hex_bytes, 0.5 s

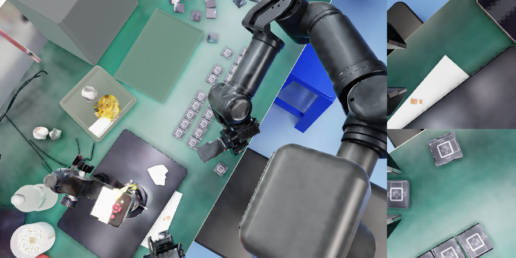R 125 982 134, -1 100 0, -48 0 88, 52. L -73 916 -185, 0 100 0, -33 0 94, 52. Camera 1009, 0 98 18, 100 0 0

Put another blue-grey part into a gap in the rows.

7F57FC89180080080081E800800800800800800827
